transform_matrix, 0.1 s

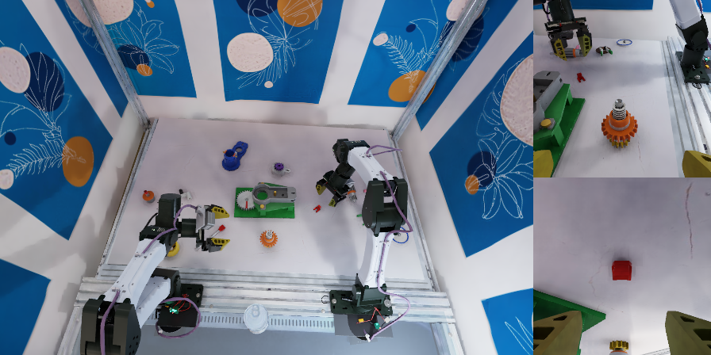R 357 -213 74, -21 28 -94, -78 -63 -1, 50. L 170 138 176, 13 -96 -23, -99 -14 -1, 77. Camera -165 18 991, 55 0 -84, 4 -100 3
right matrix: 0.595 -0.776 -0.209 0.357 -0.726 -0.630 0.277 -0.213 -0.346 -0.013 -0.938 0.074; gripper: 0.050
left matrix: 0.024 -0.991 0.135 0.170 -0.231 -0.136 -0.963 0.138 0.973 -0.008 -0.232 0.176; gripper: 0.077

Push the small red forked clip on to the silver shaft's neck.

right matrix: 0.593 -0.777 -0.211 0.352 -0.728 -0.629 0.273 -0.207 -0.345 -0.008 -0.939 0.056; gripper: 0.049
left matrix: 0.023 -0.991 0.134 0.170 -0.230 -0.135 -0.964 0.138 0.973 -0.008 -0.231 0.176; gripper: 0.078
